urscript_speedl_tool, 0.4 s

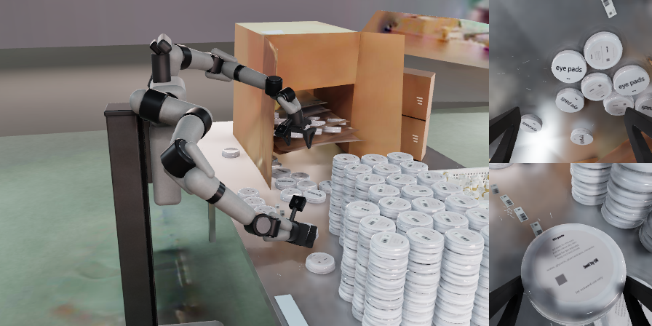R 177 780 1490, 43 48 76, 87 1 -50, 86. L 205 620 1903, 17 98 8, -77 8 64, 89. Camera 876, 0 34 94, 100 0 0

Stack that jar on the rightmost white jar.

speedl(in_tool([-0.095, 0.125, -0.005, -0.29, 0.00, 0.15]), a=5) # right
rq_move(126) # right
speedl(in_tool([-0.109, 0.015, -0.017, -0.04, -0.36, 0.29]), a=5) # left
rq_move(0) # left
